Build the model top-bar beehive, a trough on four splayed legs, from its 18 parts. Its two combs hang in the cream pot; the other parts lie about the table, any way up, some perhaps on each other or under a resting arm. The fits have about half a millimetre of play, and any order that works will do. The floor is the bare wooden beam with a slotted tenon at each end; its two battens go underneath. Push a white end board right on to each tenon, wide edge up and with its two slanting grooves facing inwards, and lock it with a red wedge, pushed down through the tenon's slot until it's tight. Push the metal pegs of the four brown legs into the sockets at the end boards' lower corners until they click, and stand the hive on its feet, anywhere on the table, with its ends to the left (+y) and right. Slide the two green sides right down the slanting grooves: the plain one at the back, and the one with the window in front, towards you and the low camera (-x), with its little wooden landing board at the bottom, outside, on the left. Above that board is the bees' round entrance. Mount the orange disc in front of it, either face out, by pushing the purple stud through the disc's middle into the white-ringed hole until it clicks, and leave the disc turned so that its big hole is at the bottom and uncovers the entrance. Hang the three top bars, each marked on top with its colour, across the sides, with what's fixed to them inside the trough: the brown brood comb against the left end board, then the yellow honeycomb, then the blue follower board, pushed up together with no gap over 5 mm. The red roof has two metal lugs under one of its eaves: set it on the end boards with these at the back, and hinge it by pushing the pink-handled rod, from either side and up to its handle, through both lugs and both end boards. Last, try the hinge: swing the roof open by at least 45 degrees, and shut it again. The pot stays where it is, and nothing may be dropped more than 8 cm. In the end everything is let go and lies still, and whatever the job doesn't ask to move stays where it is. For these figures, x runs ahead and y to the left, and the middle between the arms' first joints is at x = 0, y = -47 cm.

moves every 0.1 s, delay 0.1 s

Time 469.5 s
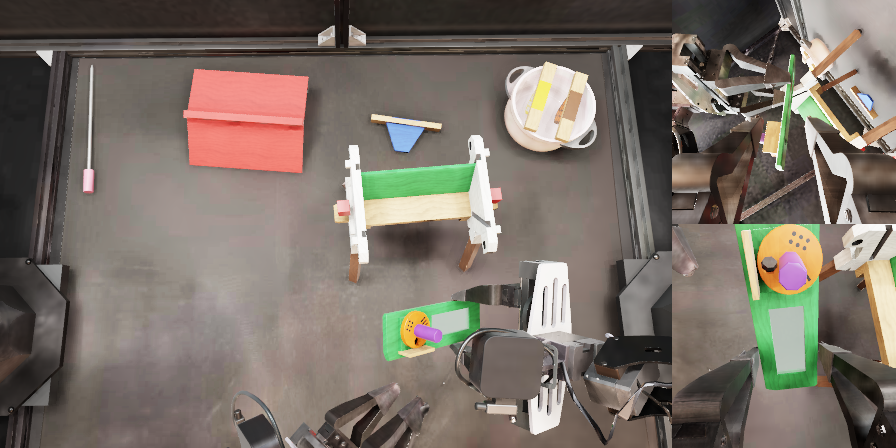C578 R529636252440578520504478597046 L516632236562514577450583525033

L486505505504487503500
L501497503503491502500
L511492502502494502500
L513491503503494502500
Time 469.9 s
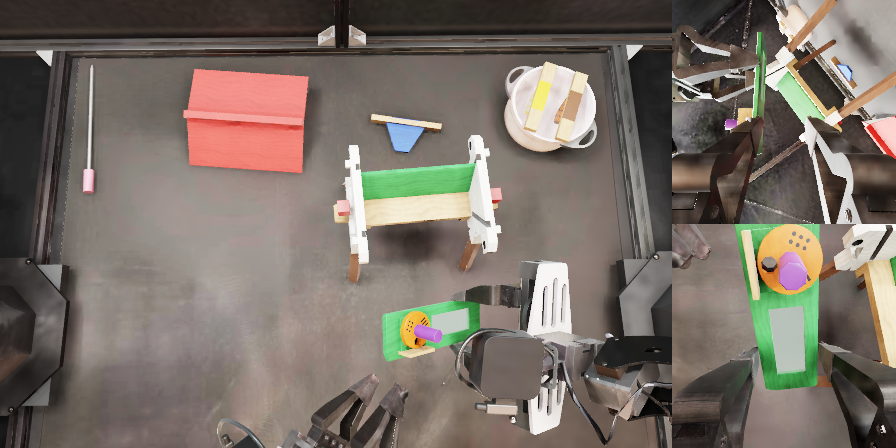C578 R529636252440578520504478597046 L513634237547512587442579520033

L512491505502496501500
L512492506
L511491505
L510491503
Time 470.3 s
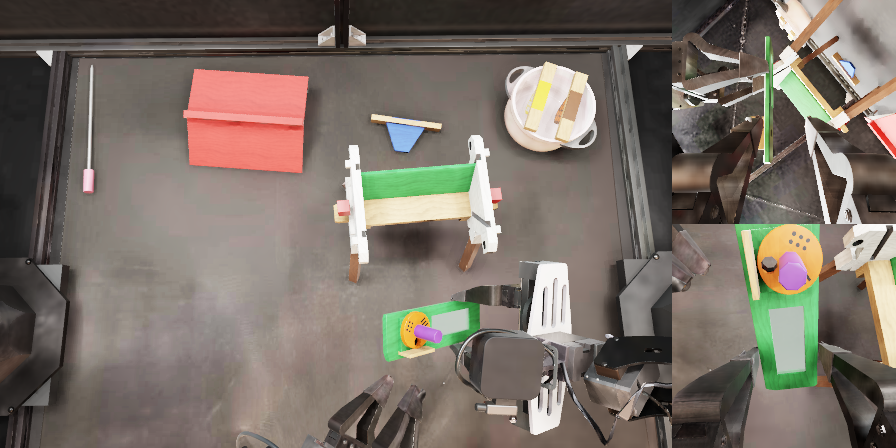C578 R529636252440578520504478597046 L516633238544512589441578519033

L510491503
L509490504
L508492503
L506492503
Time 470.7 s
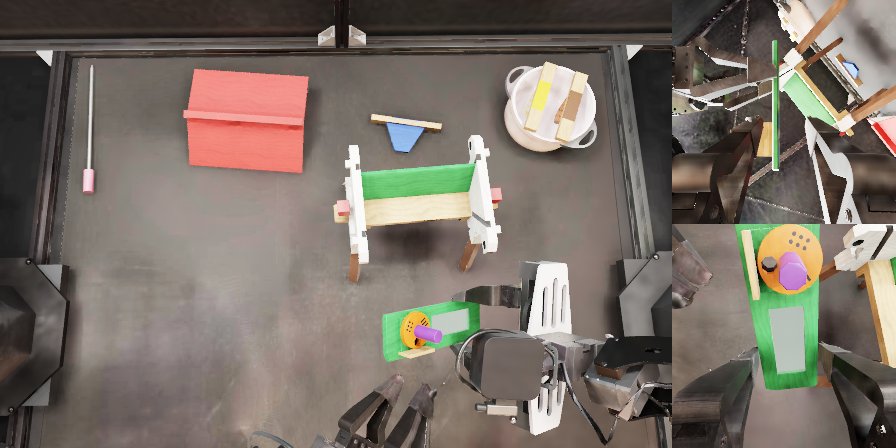C578 R529636252440578520504478597046 L519632238544512589440578518033

L503493503
L503493502
L503493502
L502494502
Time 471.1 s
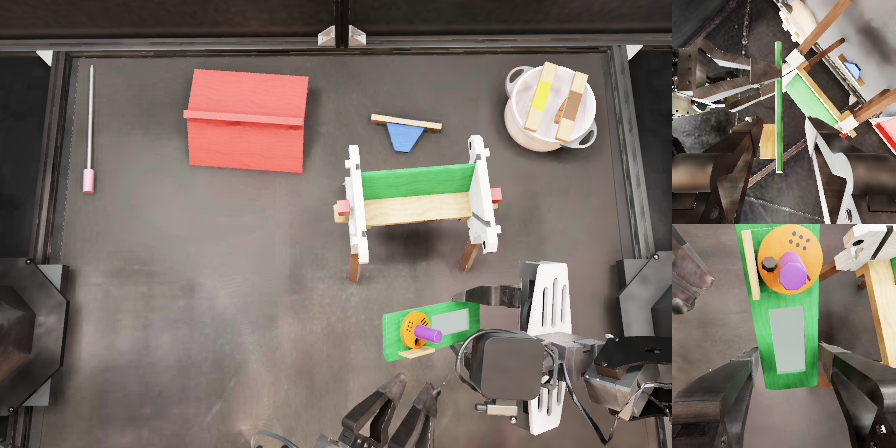C578 R529636252440578520504478597046 L519632239544512589440578519033

L501496501
L500497501
L500497499
L500497500
L500498501
L500498500
L500498500
L500498501
hold
L500498500
hold
L499498501
hold
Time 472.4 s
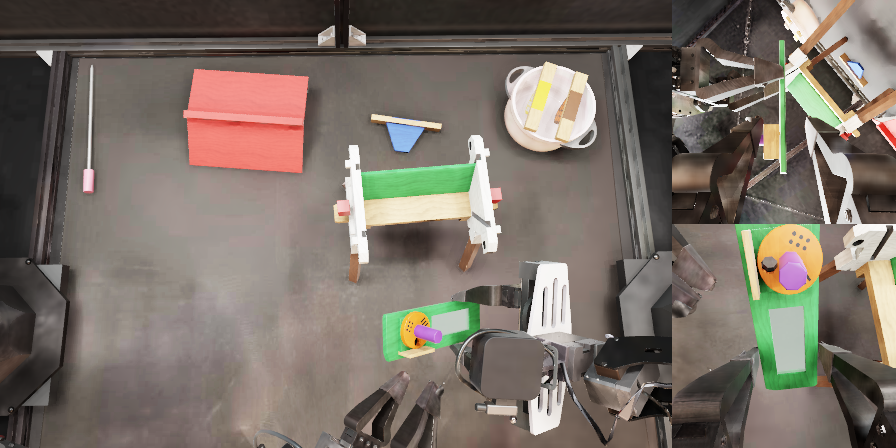C578 R529636252440578520504478597046 L520631239544511589440578520033

hold
hold
hold
L503502506501499499500
L507502512501498498500
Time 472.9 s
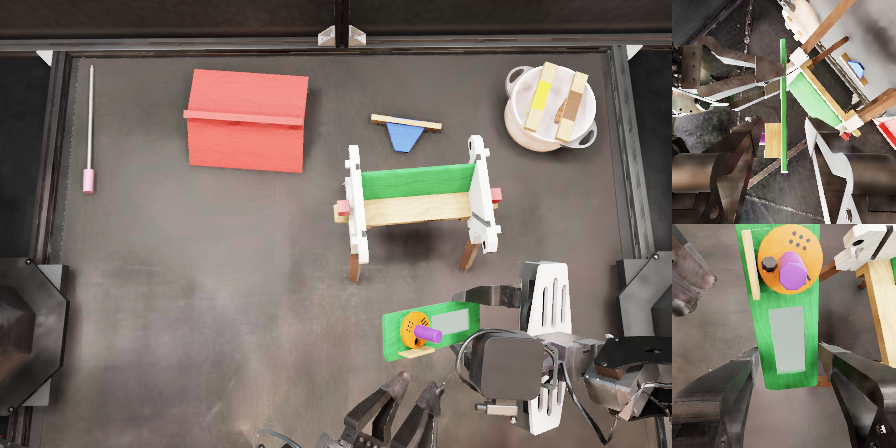C578 R529636252440578520504478597046 L520631239544511589441578520033

L509503517502497498500
L510507516502497498500
L508511510
L506510507
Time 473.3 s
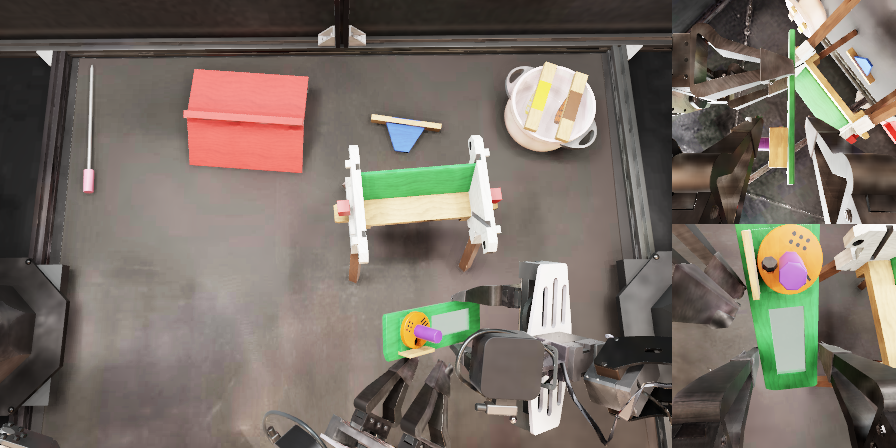C578 R529636252440578520504478597046 L522629245541509591442580519033

L505509507
L506510507
L505510507
L505511506
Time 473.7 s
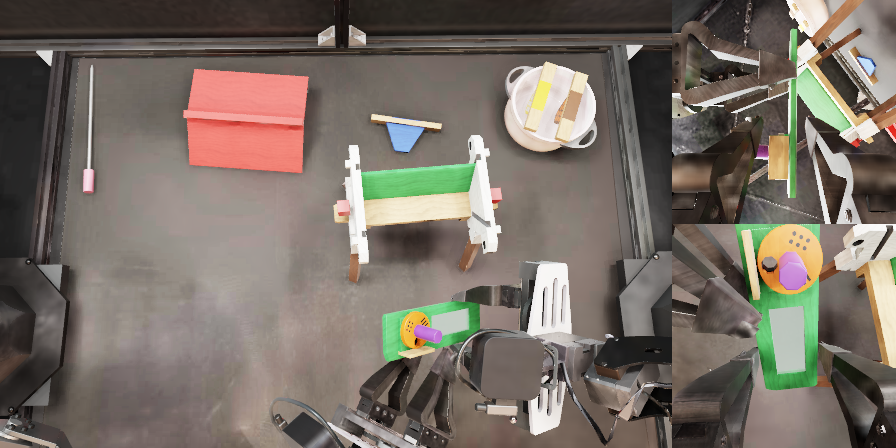C578 R529636252440578520504478597046 L523629248541508591443580519033

L505511506
L505511505
L504510503
L503509501
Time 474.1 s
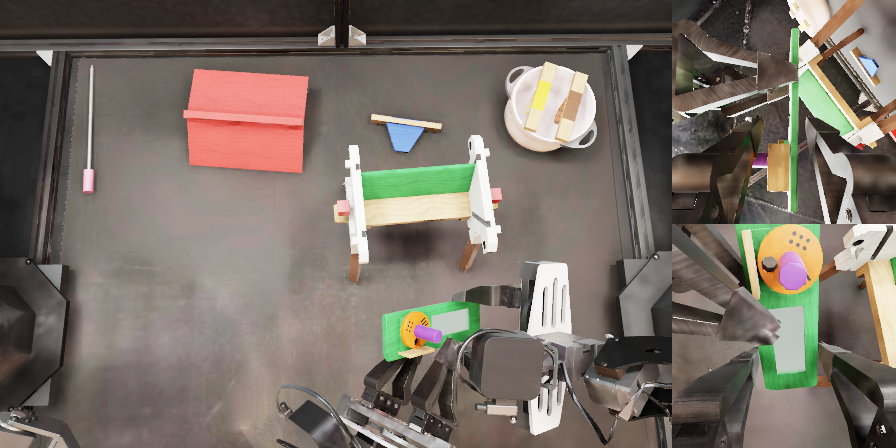C578 R529636252440578520504478597046 L524629250541508591443580519033

L502511500
L502510499
L502510499
L502510499
L501508499
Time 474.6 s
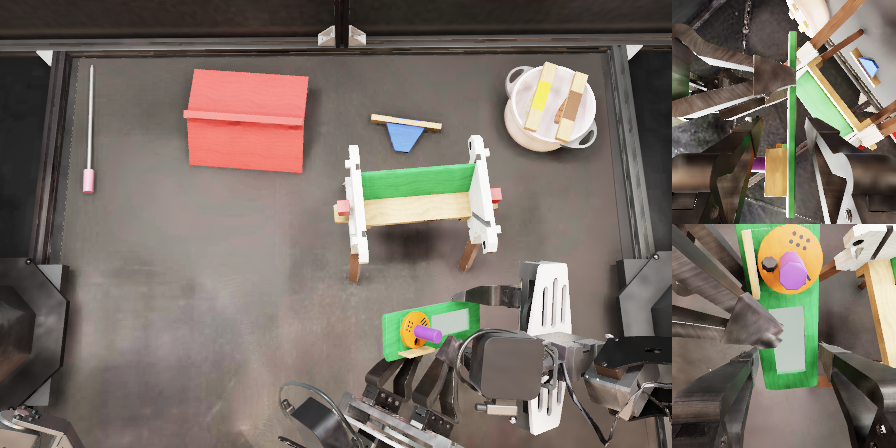C578 R529636252440578520504478597046 L525631250541508591442580519033

L501504500
hold
hold
hold
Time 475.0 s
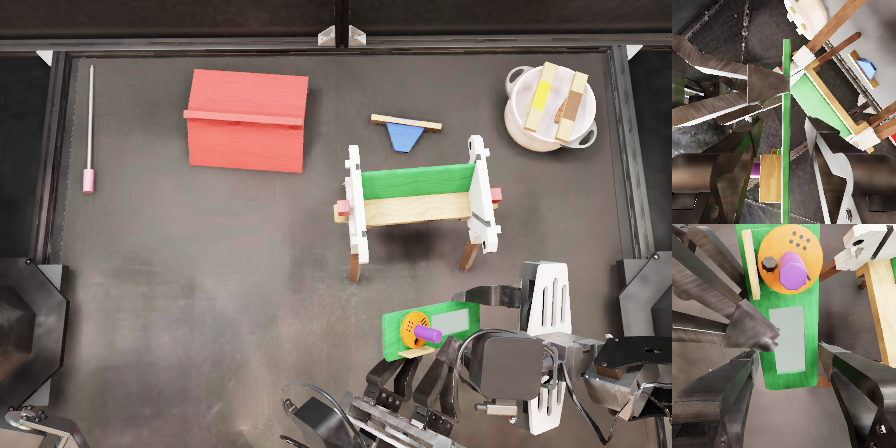C578 R529636252440578520504478597046 L525632250541508591442579519033

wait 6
L499500499500500500467
L499500499500500500467
L499499499500500500480
L500499499500500500495
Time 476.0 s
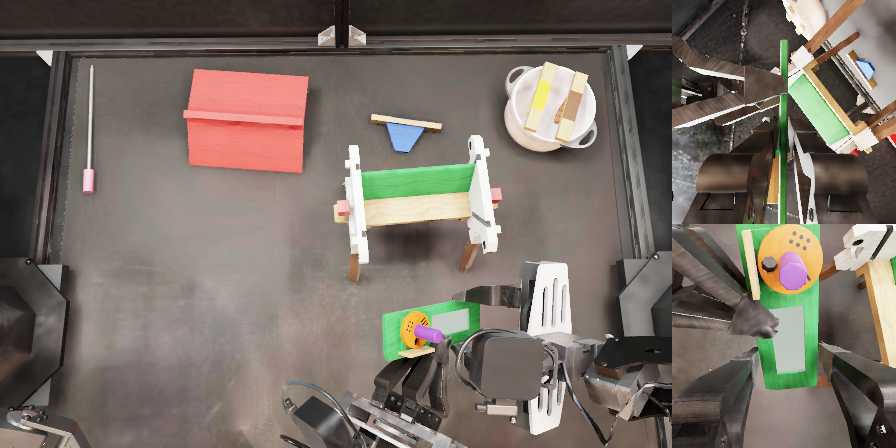C578 R529636252440578520504478597046 L525632250541508591442579519005

L500500499500500500495
L500499500500500500495
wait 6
R500500500500500501514
R500500500500500500513
R500501500500500500512
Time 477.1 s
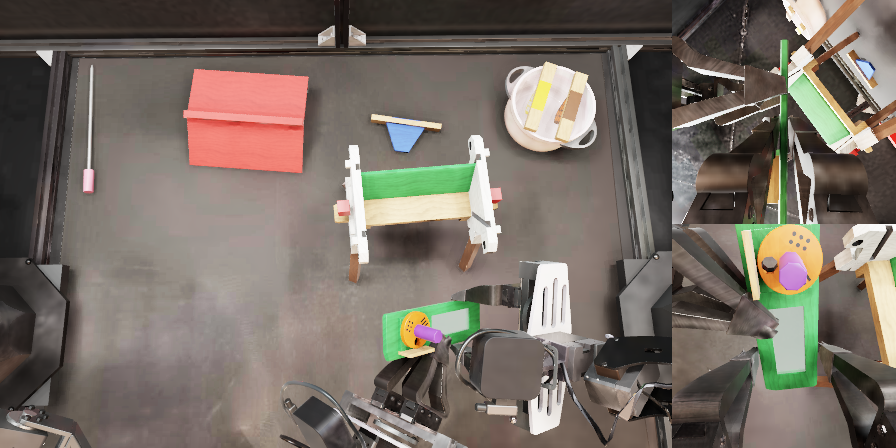C578 R529636252440577520505478597055 L525632250541508591442579519005

hold
hold
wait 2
R505496499
R509489497
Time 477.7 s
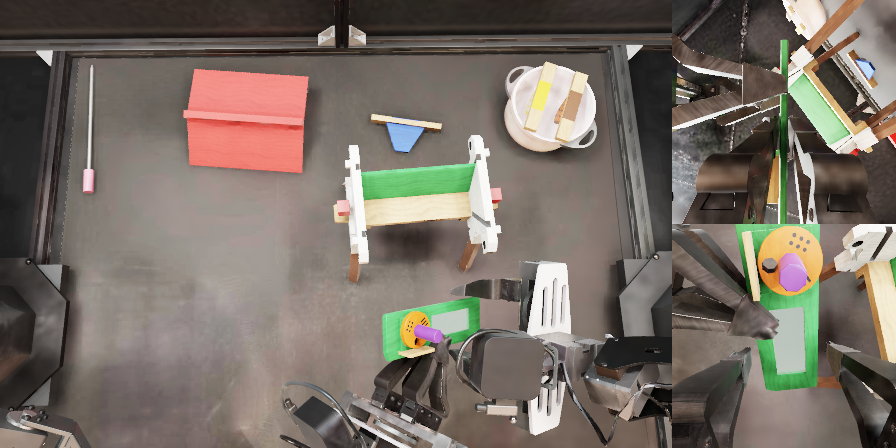C578 R529636252440577521505478597058 L525632250541508591442579519005

R515481494
R518476492
R512481494
R504488496
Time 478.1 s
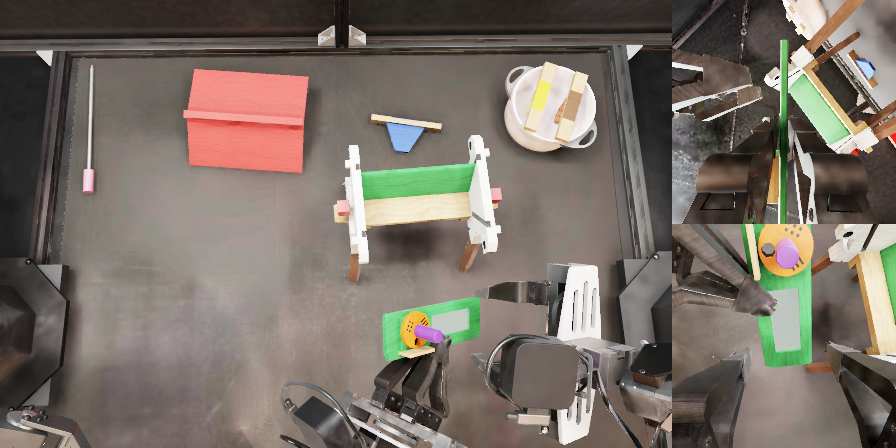C578 R535631250441578521505478597058 L525632250541508591442579519005

R499492498
R498494498
R498494498
R498494498
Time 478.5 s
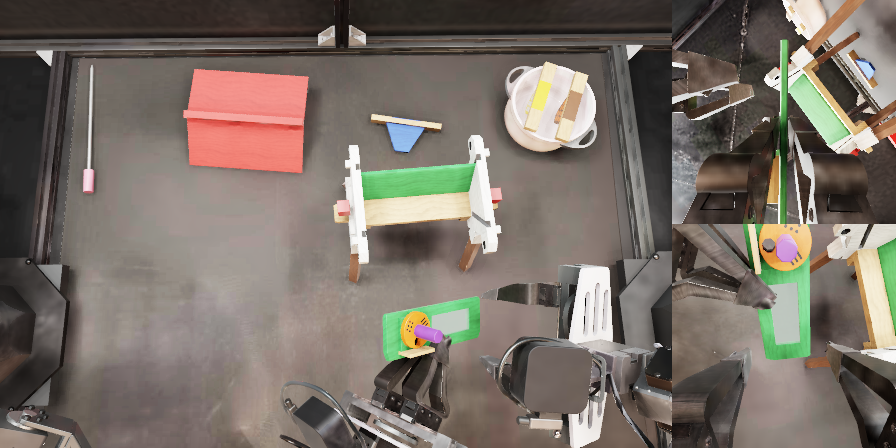C578 R536630250441578521505478597058 L525632250541508591442579519005

R498495498
R498496499
hold
hold
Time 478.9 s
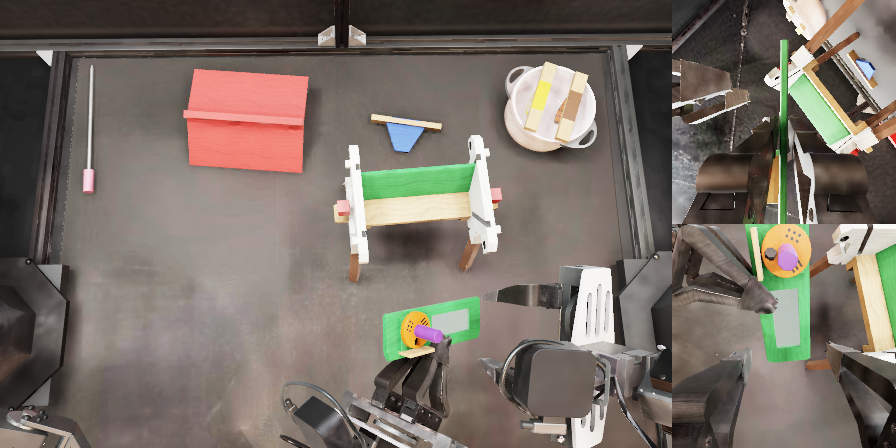C578 R535629250440577520504478597058 L525632250541508591442579519005

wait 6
R506492499499499499500 L500498499504504502495
R511483498497497499500 L500495497507508505495
R508483499493494499500 L499493496511513508495
R501488501490492499500 L498491494512515509495
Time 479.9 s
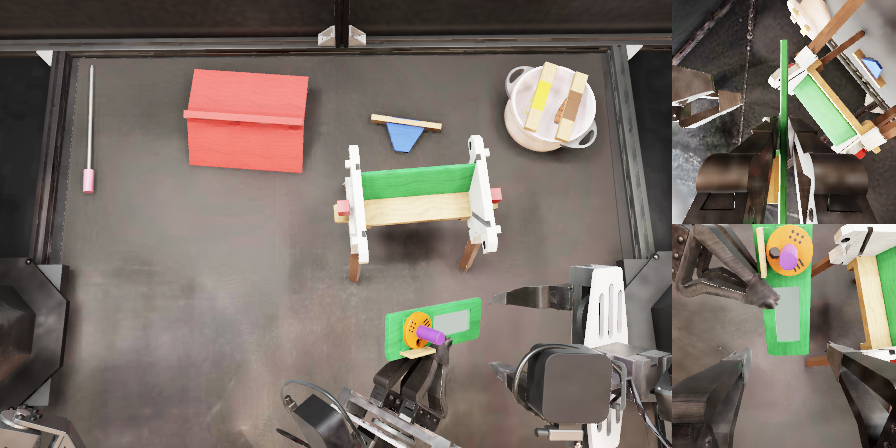C578 R538625248440579515498480598058 L525631250547505588440575528005

R496492505488493499500 L498491494513516510495
R495493504487493500500 L498491493513517510495
R494492503486492500462 L499492493513517510495
R494492504486491499462 L498493493513517510495
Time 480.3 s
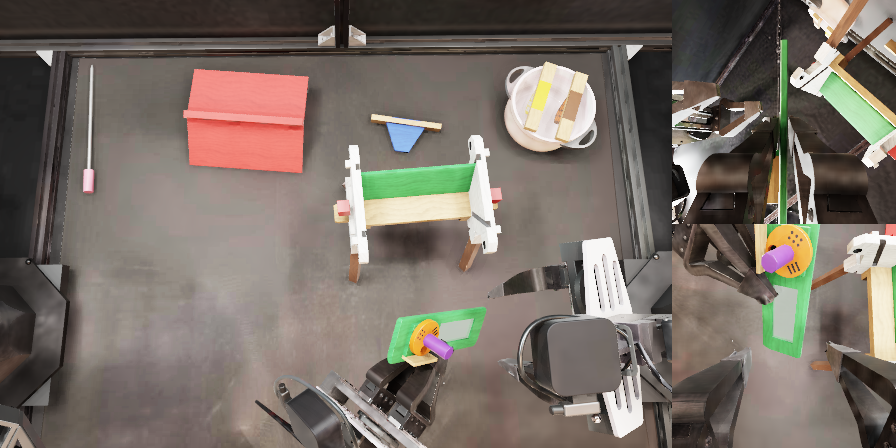C578 R537622250441581500486490599052 L525628248561499579439563548005

R493490504484490498475 L498494495512515510495
R493491503483489498493 L498495496512514509495
R493489503482488498500 L498496499510511508495
R493489503482487497500 L498497499509509507495
